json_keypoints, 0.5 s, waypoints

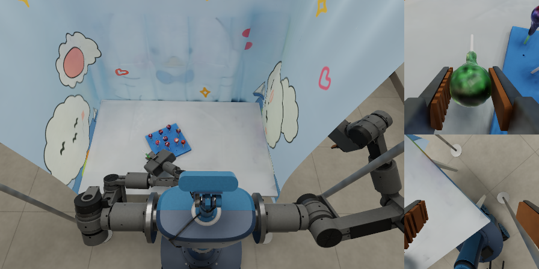R 300 -494 382, 30 1 -95, -67 -71 -22, 68. L 359 276 79, 54 61 -57, 74 -67 -1, 26. Camera -174 26 1229, 50 -2 -86, 0 -100 2
{"right": {"points": [263.5, -495.1, 495.9, 329.4, -463.0, 391.2, 270.2, -525.2, 371.9]}, "left": {"points": [294.1, 202.7, 147.5, 376.4, 260.9, 78.3, 342.1, 291.7, 78.8]}}

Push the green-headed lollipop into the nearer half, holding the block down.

{"right": {"points": [263.5, -495.1, 495.9, 329.4, -462.9, 391.2, 270.3, -525.2, 371.9]}, "left": {"points": [304.4, 199.4, 178.0, 378.1, 260.0, 103.8, 355.8, 279.8, 103.8]}}
